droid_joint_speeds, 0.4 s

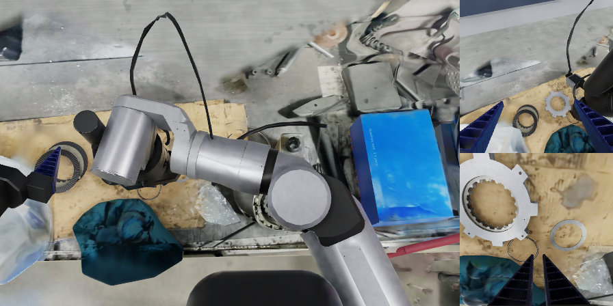R joints -110 -2 75 -52 -97 87 -26, 335 147 34, 4 1 -100, 18 -98 0, 16. L joints 66 79 102 -139 108 50 73, 347 310 291, 80 -24 -56, -28 -96 1, 103. Camera 145 6 944, 27 -1 -96, -2 -100 0

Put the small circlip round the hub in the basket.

[0.03, 0.05, 0.02, 0.09, 0.00, -0.01, -0.05, 0.85, 0.00, 0.00, 0.00, 0.00, 0.00, 0.00, 0.00, 0.00]
